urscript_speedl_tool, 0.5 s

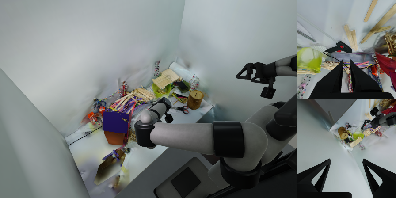R 450 517 535, -34 82 45, -94 -34 -9, 89. L 42 847 575, -32 90 30, -70 -1 -71, 18. Camera 955, 1 78 62, 100 -1 0

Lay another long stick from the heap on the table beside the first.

speedl(in_tool([0.000, 0.000, 0.000, 0.00, 0.00, 0.00]), a=5) # right
rq_move(2) # right
speedl(in_tool([-0.111, -0.056, 0.016, -0.05, -0.10, -0.10]), a=5) # left
rq_move(203) # left
